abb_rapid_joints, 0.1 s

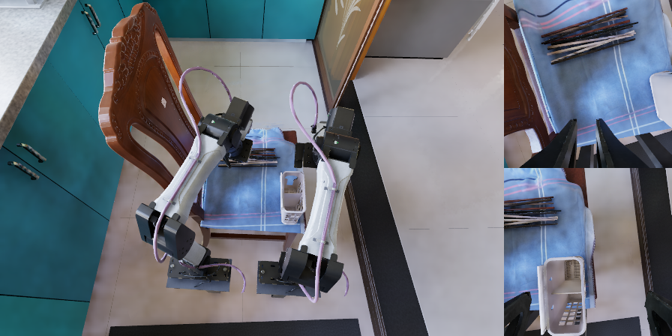R joints -13 75 90 -77 -6 -11, 282 -201 311, 46 -1 -89, -2 -100 0, 90. L joints -23 87 93 -75 -6 -8, 311 40 280, 38 -4 -92, -23 -97 -5, 15. Camera -140 -36 970, 50 3 -87, 6 -100 0
T_ROB_R: MoveAbsJ [-13.3,75.2,90.0,-77.5,-5.5,-10.6], vmax, fine, tool0;
T_ROB_R: g_MoveTo 89.6;
T_ROB_L: MoveAbsJ [-22.8,86.6,93.4,-75.1,-6.2,-8.0], vmax, fine, tool0;
T_ROB_L: g_MoveTo 14.6;

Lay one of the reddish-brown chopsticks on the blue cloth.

T_ROB_L: MoveAbsJ [-22.1,95.7,99.5,-75.3,-4.0,5.8], vmax, fine, tool0;
T_ROB_L: g_MoveTo 14.4;
